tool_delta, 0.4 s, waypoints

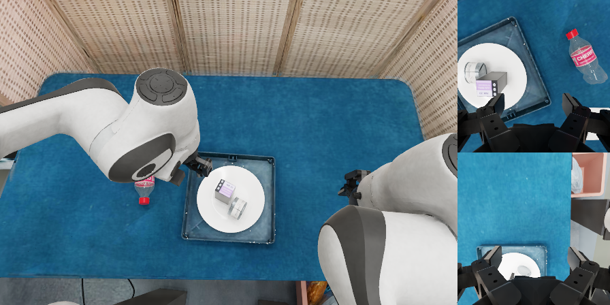R 238 574 92, 0 100 1, -8 1 -100, 85. L -106 649 226, -4 100 -1, -89 -4 45, 75. Camera 875, 0 93 37, 100 0 0

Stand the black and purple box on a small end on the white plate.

L498504486504497504501
